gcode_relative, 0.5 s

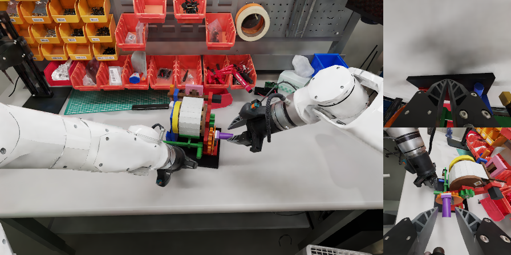R 526 -36 166, 22 64 -74, 97 -3 26, 34. L 515 107 24, 48 -26 -84, 31 94 -11, 0. Camera 85 38 672, 67 7 -74, 10 -99 0

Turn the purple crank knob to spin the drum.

T1 G91 G1 X2.7 Y9.7 Z-10.4 A0.0 B0.0 C0.0 S34.4
T2 G91 G1 X-2.7 Y1.1 Z-2.4 A0.4 B0.2 C0.1 S0.0
